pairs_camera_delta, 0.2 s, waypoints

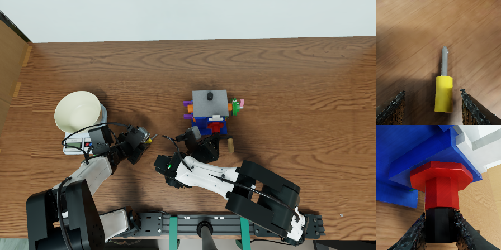R 86 44 727, 51 -61 60, 54 -32 -78, 24. L -167 63 807, 46 -22 86, 75 62 -24, 40. Camera 799, -4 -34 -94

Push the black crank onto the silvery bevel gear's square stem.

R: position x=+4 y=-3 z=-6 rotation rx=+0.9 ry=-9.4 rz=+3.5 grip=-24 | L: position x=+7 y=+5 z=-3 rotation rx=+4.1 ry=+6.7 rz=+0.0 grip=+1
